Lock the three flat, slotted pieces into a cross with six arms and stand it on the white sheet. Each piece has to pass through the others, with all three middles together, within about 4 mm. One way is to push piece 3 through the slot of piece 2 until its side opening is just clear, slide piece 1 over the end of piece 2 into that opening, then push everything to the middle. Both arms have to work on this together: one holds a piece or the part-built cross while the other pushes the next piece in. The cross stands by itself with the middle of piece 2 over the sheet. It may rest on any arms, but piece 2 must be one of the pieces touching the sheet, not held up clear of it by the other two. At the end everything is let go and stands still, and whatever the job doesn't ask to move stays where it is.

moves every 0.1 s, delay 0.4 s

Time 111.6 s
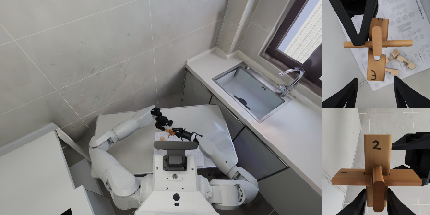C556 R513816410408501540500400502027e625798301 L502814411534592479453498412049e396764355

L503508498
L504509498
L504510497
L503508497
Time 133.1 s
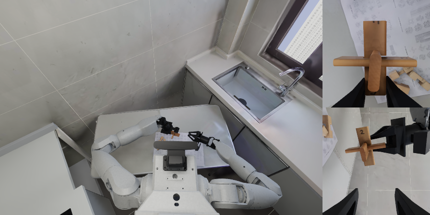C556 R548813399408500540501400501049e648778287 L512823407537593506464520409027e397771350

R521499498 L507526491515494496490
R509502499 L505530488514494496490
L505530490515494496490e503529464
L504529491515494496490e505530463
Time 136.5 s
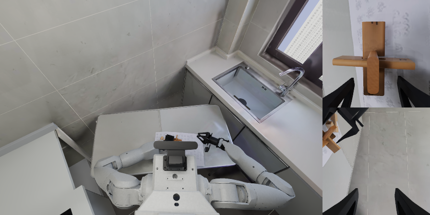C556 R563811396408500540501400502049e655767285 L517850403543574553485563424059e398793323

L495490495
L492485491
L484478487
L481471484
L481466484e479489486
L483464485e482490487
L490480490
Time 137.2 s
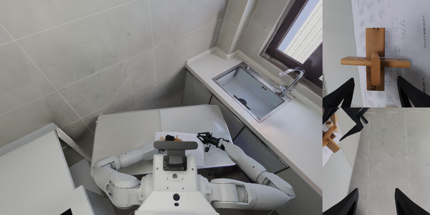C556 R563811396408500540501400502049e655767285 L516845399544573552484563424059e395792322

L495496494
L497503499
L498502500
L498501500
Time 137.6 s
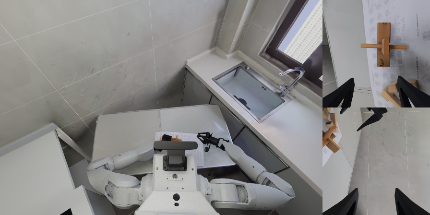C556 R563811396408500540501400502049e655767285 L511831394544573553485564425059e389788319

L498501500
hold
hold
hold
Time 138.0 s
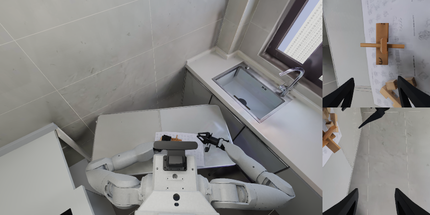C556 R563811396408500540501400502049e655767285 L510832394544573553485564424059e388788319

hold
hold
hold
hold
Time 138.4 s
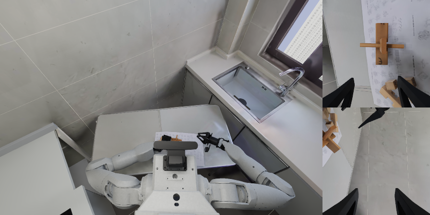C556 R563811396408500540501400502049e655767285 L510832394543573552485563424059e388788319

hold
hold
hold
hold
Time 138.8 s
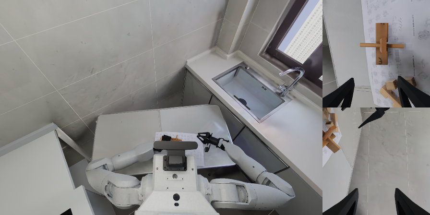C556 R563811396408500540501400502049e655767285 L510832394543573552485563424059e388788319

hold
hold
hold
hold
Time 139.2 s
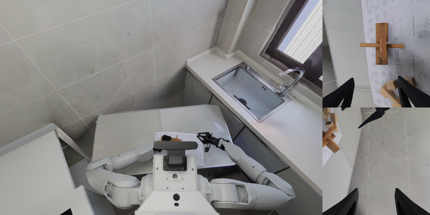C556 R563811396408500540501400502049e655767285 L510832394543573552485563424059e388788319

done
